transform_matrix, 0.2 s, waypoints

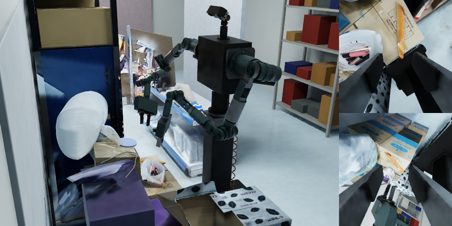R 383 -235 165, 26 59 -76, -87 -21 -46, 40. L 372 15 139, 17 -12 -98, -55 -84 1, 45. Camera 943 1741 977, -32 -88 -34, -94 34 0
right matrix: 0.427 -0.865 0.262 0.383 -0.780 -0.206 0.592 -0.235 -0.458 -0.457 -0.762 0.165; gripper: 0.040
left matrix: 0.820 -0.545 0.174 0.372 -0.532 -0.838 -0.119 0.015 0.211 0.005 -0.978 0.139; gripper: 0.045

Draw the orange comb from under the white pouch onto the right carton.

done
